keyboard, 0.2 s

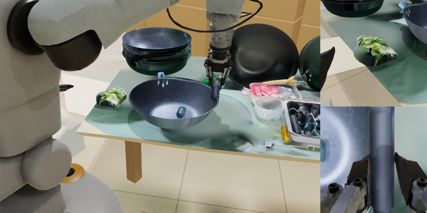R 201 538 1077, 5 97 24, 98 0 -21, 26. L -329 524 1086, 68 23 69, 71 2 -71, 92. Camera 674, 0 50 87, 100 -1 0

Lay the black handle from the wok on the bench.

R> d26 f3 s7 q1 x17
